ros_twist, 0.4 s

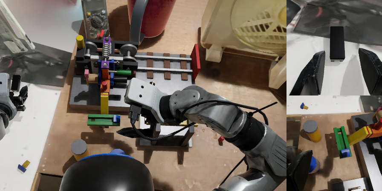R 250 -24 144, 18 74 -64, 97 -22 1, 81. L 384 264 12, 85 -6 -52, -4 -100 4, 40. Camera -3 -2 716, 46 -10 -88, -5 -99 9

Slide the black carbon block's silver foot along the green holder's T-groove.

right_twist: {linear: {x: 0.000, y: 0.000, z: 0.000}, angular: {x: 0.00, y: 0.00, z: 0.00}}
right_gripper: {position: 0.082}
left_twist: {linear: {x: 0.006, y: 0.000, z: -0.002}, angular: {x: 0.00, y: 0.01, z: -0.01}}
left_gripper: {position: 0.000}
